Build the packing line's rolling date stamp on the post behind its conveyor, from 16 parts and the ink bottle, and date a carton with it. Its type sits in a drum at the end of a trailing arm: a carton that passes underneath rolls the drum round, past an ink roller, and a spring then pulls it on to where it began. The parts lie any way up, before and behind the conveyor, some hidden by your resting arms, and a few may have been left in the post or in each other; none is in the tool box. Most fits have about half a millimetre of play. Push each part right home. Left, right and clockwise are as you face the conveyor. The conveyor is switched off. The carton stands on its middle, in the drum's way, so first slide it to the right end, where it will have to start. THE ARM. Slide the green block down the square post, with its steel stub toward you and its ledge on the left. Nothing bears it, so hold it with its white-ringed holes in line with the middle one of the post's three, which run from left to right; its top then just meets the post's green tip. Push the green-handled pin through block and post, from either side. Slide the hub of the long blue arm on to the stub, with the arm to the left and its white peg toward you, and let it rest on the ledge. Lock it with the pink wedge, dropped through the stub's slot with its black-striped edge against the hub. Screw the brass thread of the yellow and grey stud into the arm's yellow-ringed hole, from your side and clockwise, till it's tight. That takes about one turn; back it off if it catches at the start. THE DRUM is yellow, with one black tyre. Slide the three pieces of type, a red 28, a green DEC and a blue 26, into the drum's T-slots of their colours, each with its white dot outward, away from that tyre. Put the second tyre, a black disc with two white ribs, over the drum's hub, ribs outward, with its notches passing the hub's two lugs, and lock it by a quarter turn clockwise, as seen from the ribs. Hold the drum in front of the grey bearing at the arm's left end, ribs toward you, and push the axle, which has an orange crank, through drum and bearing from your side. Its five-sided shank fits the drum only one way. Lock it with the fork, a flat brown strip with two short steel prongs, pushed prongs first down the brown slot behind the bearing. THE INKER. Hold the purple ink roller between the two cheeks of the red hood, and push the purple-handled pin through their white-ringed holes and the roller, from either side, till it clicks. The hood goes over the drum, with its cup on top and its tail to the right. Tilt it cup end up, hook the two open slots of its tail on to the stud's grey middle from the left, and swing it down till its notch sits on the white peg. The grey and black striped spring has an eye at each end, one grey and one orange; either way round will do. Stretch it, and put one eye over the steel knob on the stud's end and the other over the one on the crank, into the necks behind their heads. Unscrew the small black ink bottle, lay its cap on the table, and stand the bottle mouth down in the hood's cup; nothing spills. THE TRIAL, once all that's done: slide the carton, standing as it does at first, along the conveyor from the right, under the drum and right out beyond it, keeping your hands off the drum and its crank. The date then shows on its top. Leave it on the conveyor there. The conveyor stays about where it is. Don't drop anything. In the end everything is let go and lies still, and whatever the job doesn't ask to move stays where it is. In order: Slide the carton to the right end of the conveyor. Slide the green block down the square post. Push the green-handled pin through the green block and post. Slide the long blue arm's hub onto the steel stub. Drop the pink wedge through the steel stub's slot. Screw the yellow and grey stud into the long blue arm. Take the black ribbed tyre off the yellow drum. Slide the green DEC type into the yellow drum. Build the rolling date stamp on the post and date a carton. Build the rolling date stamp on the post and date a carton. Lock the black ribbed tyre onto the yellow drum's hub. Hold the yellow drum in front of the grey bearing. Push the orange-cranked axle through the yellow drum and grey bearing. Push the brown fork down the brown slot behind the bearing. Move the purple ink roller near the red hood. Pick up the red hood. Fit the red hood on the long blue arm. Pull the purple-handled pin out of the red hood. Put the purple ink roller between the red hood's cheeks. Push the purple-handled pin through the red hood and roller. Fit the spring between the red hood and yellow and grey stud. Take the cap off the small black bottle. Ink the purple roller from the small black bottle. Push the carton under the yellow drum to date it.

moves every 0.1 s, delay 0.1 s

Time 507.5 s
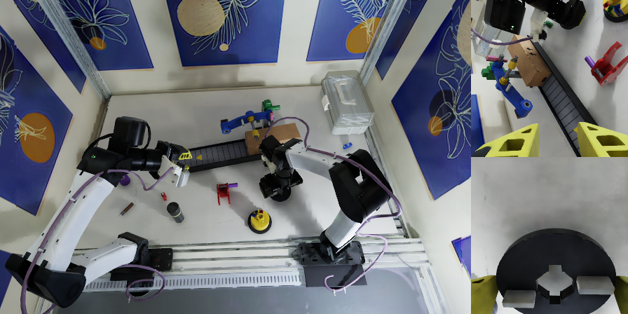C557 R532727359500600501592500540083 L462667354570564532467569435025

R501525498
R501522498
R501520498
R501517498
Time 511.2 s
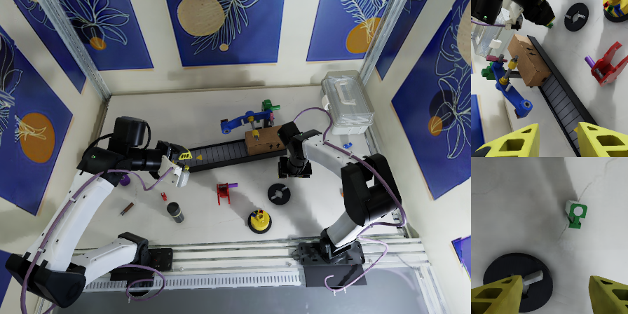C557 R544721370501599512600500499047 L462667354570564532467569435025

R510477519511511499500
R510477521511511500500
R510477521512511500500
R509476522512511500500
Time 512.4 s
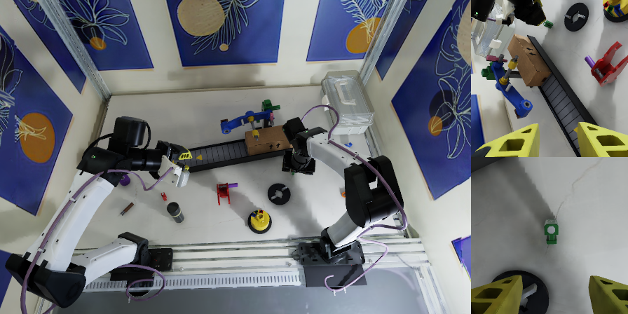C557 R548718374503598518599500484047 L462667354570564532467569435025

R503488510506503500500
R502496505
hold
R500502499
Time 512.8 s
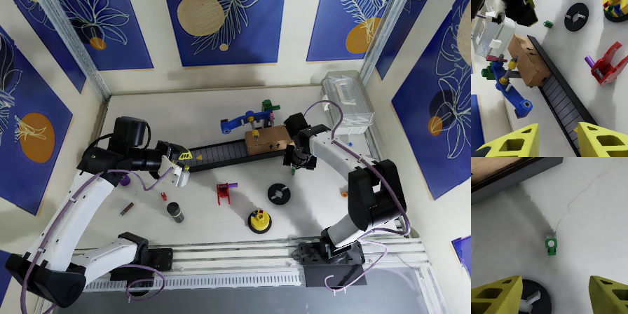C557 R548714378504597525598501481047 L462667354570564532467569435025

R499502498
R499502498
R500502498
R499502498
R499502498
R500502498
R500502498
R500502498
R500502498
R500502498
R500502498
R500501498
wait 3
R499512503499497500500
R499521506499495499500
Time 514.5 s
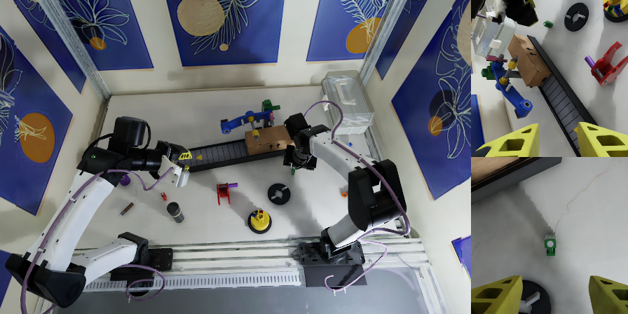C557 R548714378504597525598501481047 L462667354570564532467569435025

R499523507499495499500
R499525508498496499500
R499524509498496500500
R499523508498497500500
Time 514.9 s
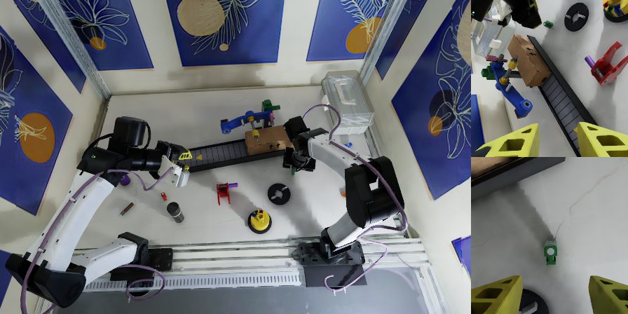C557 R548719379504597526599500483047 L462667354570564532467569435025

R499521507498497500500
R498517505498497500500
R499516504498497500500
R499516503498498500500
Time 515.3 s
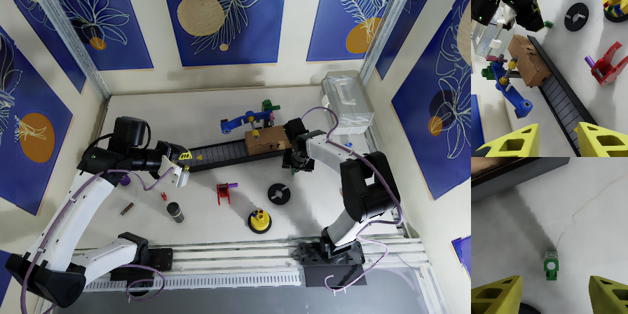C557 R548722381504596526599500485047 L462667354570564532467569435025

R500517502497498500500
R499519502497498500500
R499518502497498500500
R499515501497499501500
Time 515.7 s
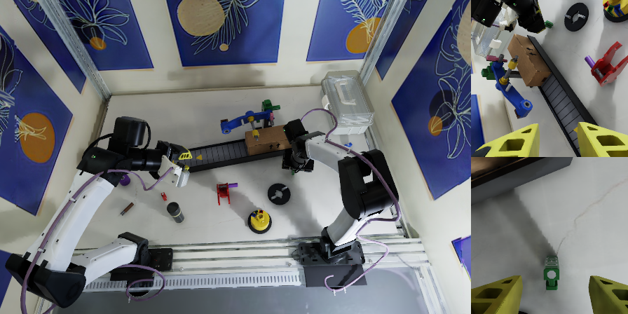C557 R549725382504596527599500485047 L462667354570564532467569435025

R499512501497499501500
R499510500497499501500
R499510499497498500500
R499510499497498500500
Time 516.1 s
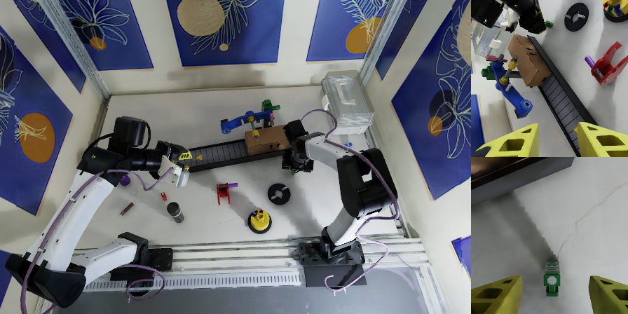C557 R549726382504596527599501485047 L462667354570564532467569435025

R499510498497498500500
R499509498497499500500
R500505499
hold
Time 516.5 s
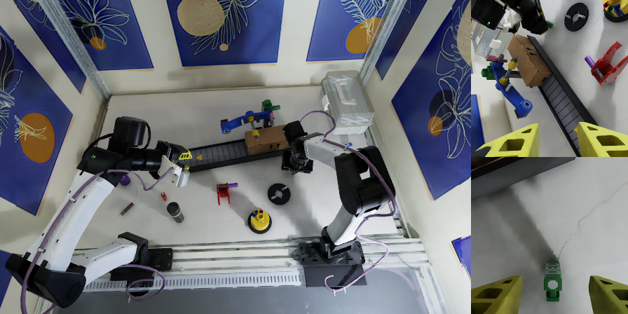C557 R548728382503597525599500486047 L462667354570564532467569435025

hold
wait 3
R499499502499499500500
R499499502
R499499501
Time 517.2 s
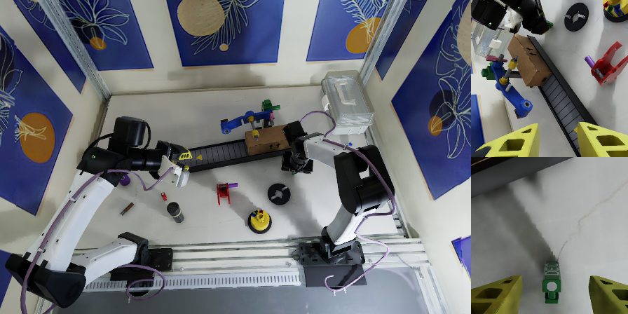C557 R549729381504597524599500486047 L462667354570564532467569435025

R499497502
R499496503
R499496502
R499497501
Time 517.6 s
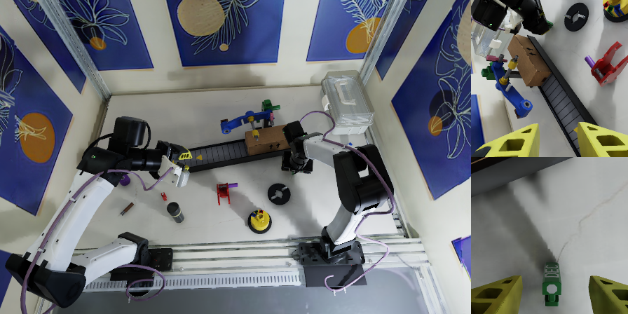C557 R548728382504597524599500487047 L462667354570564532467569435025

hold
R501500498
hold
R500500499500500500460
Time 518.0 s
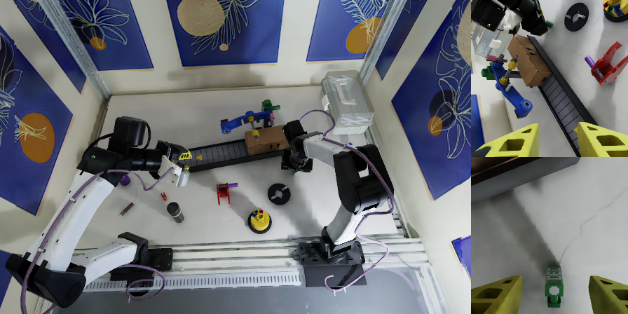C557 R548728383503597524599500487047 L462667354570564532467569435025

R500500499500500500460
R500500500500500500478
R500500500500500500494
R500500500500500500494
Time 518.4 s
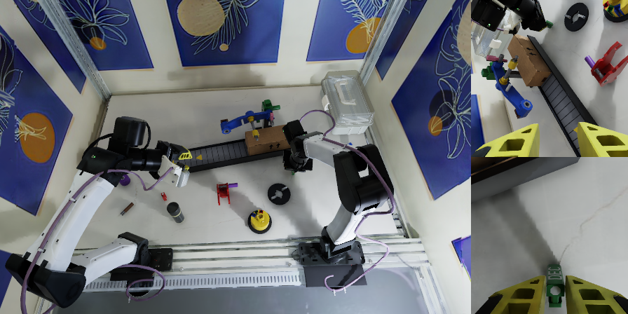C557 R548728382503597524599500487012 L462667354570564532467569435025

R500500499500500500494
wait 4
R500491499 L506513495502501502525
R500483499 L512525489504502505525
R500479499 L514530488506502506514
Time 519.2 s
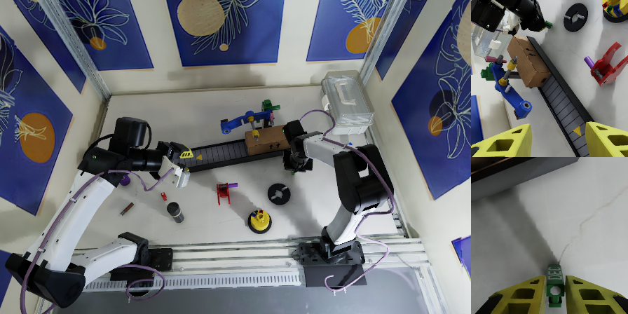C557 R548728382504597523599499487012 L464669353570565531465568436043

R490476494502497500490 L514530492509500505500
R481475486502493500490 L515527498512498503500
R474475480502490500490 L518530498513497502500
R477480484502492501490 L513518504511496501500
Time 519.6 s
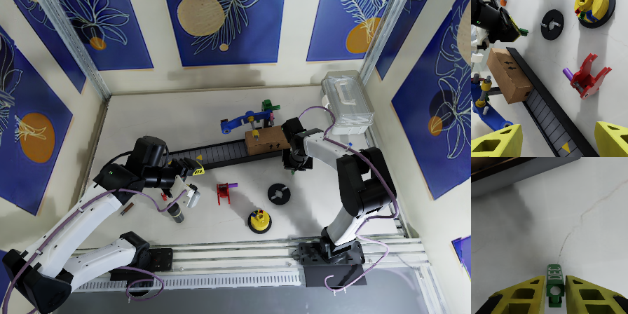C557 R546723380503597523600499491012 L469682345567569528456567441050

R476483482502492501490 L513516506512494499500
R473484479502491500490 L516517506514494497500
R466483474502489500490 L519526499514496497500
R475485480502493500490 L515516502512495496500
